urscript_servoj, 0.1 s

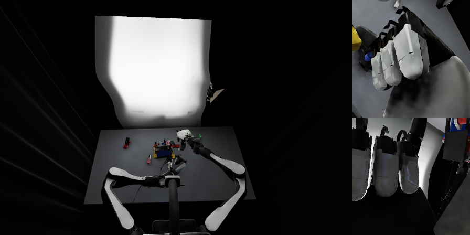R joints -24 -74 81 108 11 -154, 543 -74 118, -9 55 -83, -99 -17 -1, 55, tips 28 116 76, 32 36 83, 25 75 10, 40 75 -2, 55 74 -17. L joints 41 -92 59 136 35 30, 451 -25 93, 67 27 -69, 25 -96 -13, 21, tips 35 -96 69, 35 -48 71, 16 -73 11, 30 -72 -4, 44 -72 -18. Camera -43 -9 1192, 62 -3 -79, -2 -100 3
servoj([-0.4168, -1.2933, 1.4067, 1.8888, 0.1964, -2.6818]) # right
rq_move(107) # right
set_thumb([0.028, 0.116, 0.076]) # right
set_index([0.032, 0.036, 0.083]) # right
set_middle([0.025, 0.075, 0.010]) # right
set_ring([0.040, 0.075, -0.002]) # right
set_little([0.055, 0.074, -0.017]) # right
servoj([0.7172, -1.6099, 1.0248, 2.3695, 0.6095, 0.5255]) # left
rq_move(199) # left
set_thumb([0.035, -0.096, 0.069]) # left
set_index([0.035, -0.048, 0.071]) # left
set_middle([0.016, -0.073, 0.011]) # left
set_ring([0.030, -0.072, -0.004]) # left
set_little([0.044, -0.072, -0.018]) # left

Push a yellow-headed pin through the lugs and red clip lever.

servoj([-0.4088, -1.2008, 1.3944, 1.8307, 0.0201, -2.6469]) # right
rq_move(1) # right
set_thumb([0.026, 0.126, 0.076]) # right
set_index([0.031, 0.026, 0.084]) # right
rq_move(255) # left
